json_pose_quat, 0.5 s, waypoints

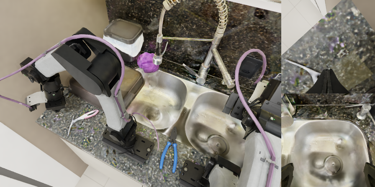R 232 -168 357, 71 0 -71, 0 -100 0, 89. L -34 470 238, -20 15 -97, 64 77 -1, 0. Camera -200 -4 876, 51 27 -82, 47 -88 0
{"right": {"position": [0.232, -0.168, 0.357], "rotation": [0.001, -0.924, -0.002, -0.383], "gripper": 0.089}, "left": {"position": [-0.034, 0.470, 0.238], "rotation": [0.121, -0.338, -0.932, -0.037], "gripper": 0.000}}

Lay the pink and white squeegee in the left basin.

{"right": {"rotation": [0.001, -0.923, -0.002, -0.384]}, "left": {"position": [0.009, 0.401, 0.210], "rotation": [0.006, -0.316, -0.949, 0.008], "gripper": 0.055}}
